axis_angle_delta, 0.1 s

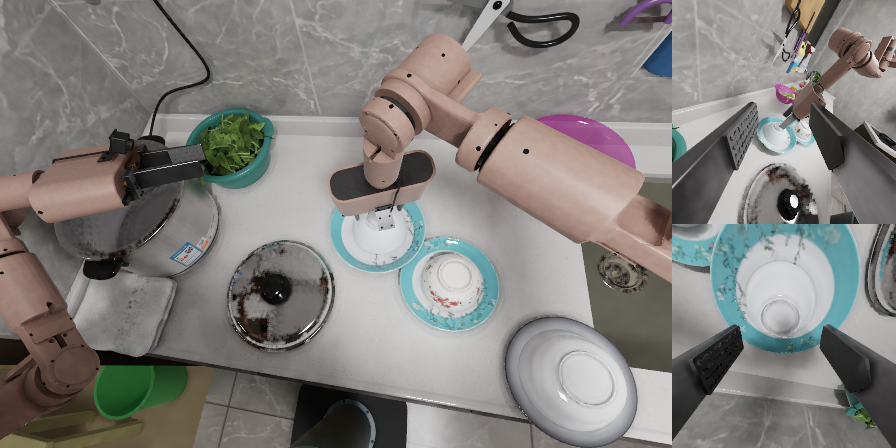R 525 -80 115, 20 7 -98, -33 94 0, 76. L 486 189 311, 40 -90 -19, -79 -44 43, 50. Camera 244 -120 684, 38 19 -91, 15 -98 -14

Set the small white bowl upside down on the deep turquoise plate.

right position: 0.0 0.0 0.9; rotation: 0.32 -0.61 -0.72 0.3; gripper: 7.6
left position: 0.0 0.0 0.0; gripper: 5.0
